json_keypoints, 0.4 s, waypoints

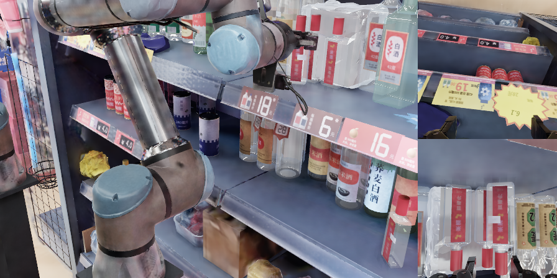R 373 -438 765, 97 21 -9, -21 98 1, 44. L 368 361 730, 50 -2 -87, 0 100 -3, 88. Camera -454 -932 947, 68 61 -40, 67 -75 0
{"right": {"points": [256.3, -463.1, 775.8, 379.9, -469.0, 765.0, 366.3, -406.3, 765.6]}, "left": {"points": [307.7, 364.0, 833.5, 367.6, 415.0, 728.1, 367.7, 307.4, 731.1]}}

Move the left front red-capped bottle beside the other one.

{"right": {"points": [264.8, -444.5, 787.5, 388.4, -450.6, 776.9, 374.8, -387.8, 776.9]}}
